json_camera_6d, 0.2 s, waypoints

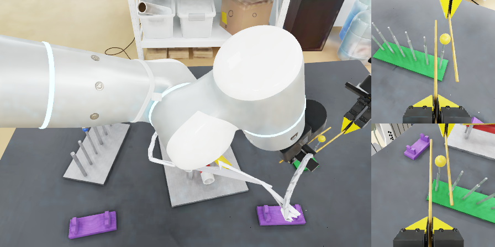R 394 13 633, -39 77 50, -57 -63 53, 3. L 229 73 581, 40 38 84, 56 62 -55, 4. Camera 592, -1 -66 -75
{"right": {"position": [0.394, 0.013, 0.633], "rotation": [-0.725, 0.075, -0.684, -0.567, -0.628, 0.533], "gripper": 0.003}, "left": {"position": [0.229, 0.073, 0.581], "rotation": [0.725, -0.688, -0.035, 0.563, 0.621, -0.546], "gripper": 0.004}}

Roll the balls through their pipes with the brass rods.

{"right": {"position": [0.394, 0.010, 0.629], "rotation": [-0.726, 0.066, -0.685, -0.569, -0.618, 0.543], "gripper": 0.000}, "left": {"position": [0.229, 0.068, 0.577], "rotation": [0.724, -0.689, -0.034, 0.564, 0.620, -0.546], "gripper": 0.000}}
